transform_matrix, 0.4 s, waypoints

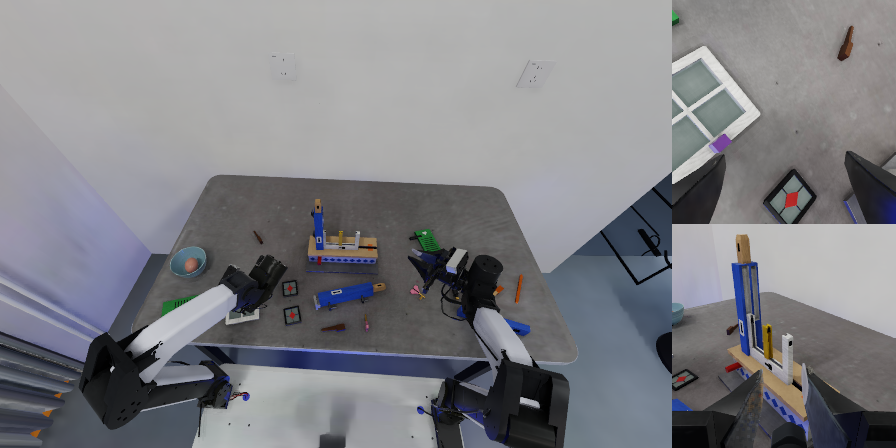R 335 -207 234, 60 79 -13, 79 -61 -3, 24. L 281 241 140, 56 29 -77, 81 -41 43, 75. Camera -105 -5 890, 64 3 -77, 5 -100 1
right matrix: 0.107 0.794 0.599 0.335 0.087 -0.608 0.789 -0.207 0.990 -0.032 -0.134 0.234; gripper: 0.024
left matrix: 0.188 0.806 0.561 0.281 0.866 -0.406 0.292 0.241 0.463 0.431 -0.774 0.140; gripper: 0.075

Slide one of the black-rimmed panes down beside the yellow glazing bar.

right matrix: 0.102 0.837 0.538 0.324 0.092 -0.546 0.832 -0.214 0.990 -0.036 -0.133 0.242
left matrix: -0.002 0.969 0.248 0.304 0.981 -0.046 0.190 0.202 0.196 0.244 -0.950 0.091; gripper: 0.076
